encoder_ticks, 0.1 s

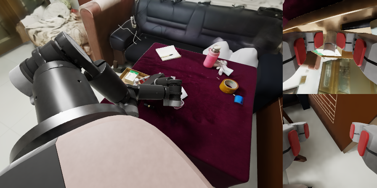R joints -108 91 -112 111 -28 -49 -154, 538 -417 40, 75 -1 -66, -1 -100 1, 106. L joints -112 -100 111 -52 42 100 51, 379 652 35, -6 74 -67, -98 -17 -9, 24. Torso joints 118. Base. Head 58 52. Camera 42 66 776, 33 52 -79, 85 -53 0
815,3084,778,3308,1728,1489,292,106,776,913,3312,1457,2528,3186,2628,24,118,0,0,2048,2708,2638

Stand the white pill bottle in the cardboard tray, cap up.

815,3084,778,3308,1728,1489,292,106,776,913,3312,1457,2528,3186,2628,24,118,0,0,2048,2707,2638
